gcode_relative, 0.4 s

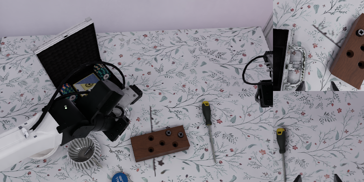R 344 -378 175, 33 0 -94, 1 -100 0, 44. L 312 30 128, 34 -40 -85, -76 -65 0, 32. Camera 17 -18 811, 50 1 -87, -3 -100 -2

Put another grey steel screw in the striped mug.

T1 G91 G1 X0.0 Y0.0 Z0.0 A0.0 B0.0 C0.0 S44.7
T2 G91 G1 X-16.2 Y-92.2 Z-22.3 A-1.7 B-1.6 C-7.9 S33.1
